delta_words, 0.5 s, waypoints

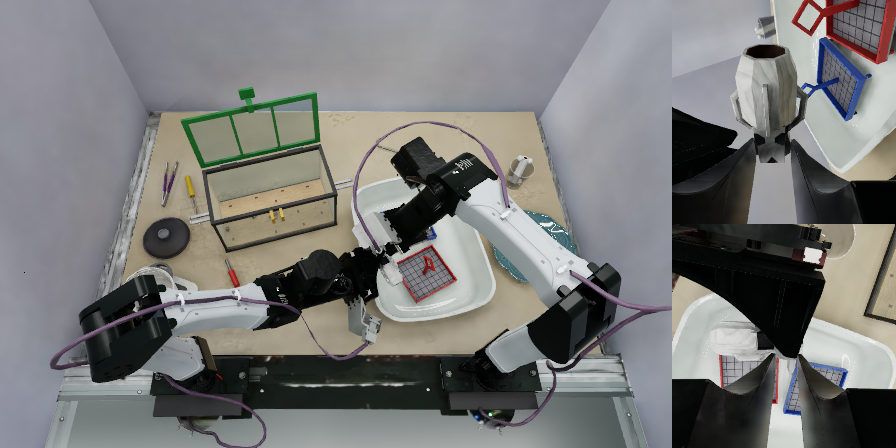R 99 764 359, -56 81 -18, -51 -16 85, 17. L 86 803 358, 87 34 36, -37 93 0, 28. Camera 976, 0 88 47, 100 0 0

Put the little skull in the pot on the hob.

R right 8 down 4 away 6 tipaway 1 cw 1 tipright 2 open 1 L down 1 tipaway 0 close 27
